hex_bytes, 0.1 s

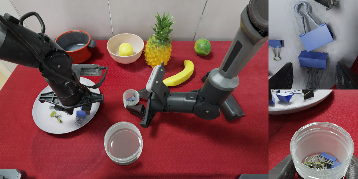R -9 433 268, -84 44 31, 35 1 94, 51. L -171 412 224, -4 100 5, 100 4 1, 45. Camera 458, -1 81 59, 100 1 0

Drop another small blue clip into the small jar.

80080080080080080087C8347B17C17EB7DD8118C0
